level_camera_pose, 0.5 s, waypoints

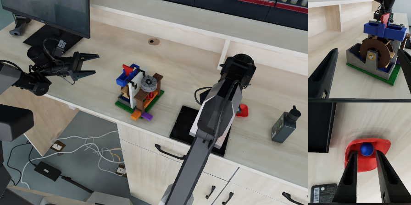R 293 673 527, 27 94 20, 2 -22 98, 22. L -208 566 634, 99 -17 -1, -1 -1 -100, 80. Camera 704, 1 78 63, 100 -2 0
R573668382527594520502478598022 L448642409599483499499499400080

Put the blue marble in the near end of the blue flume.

R575672382527594521502478597023 L448641409599483499499499400080
